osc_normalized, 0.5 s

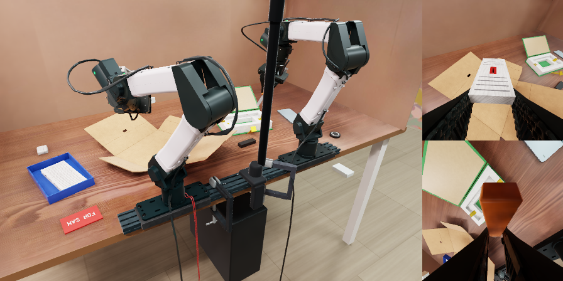R 241 -243 180, 29 8 -95, -81 -52 -29, 19. L 284 238 206, 75 -46 -47, -51 -86 3, 55. Camera -592 453 565, 76 -42 -49, -48 -88 0

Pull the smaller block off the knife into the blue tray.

[-0.066, -0.027, -0.076, 0.174, 0.150, -0.127, 1.00, -0.035, 0.340, -0.026, 0.016, -0.006, 0.249, 0.70]
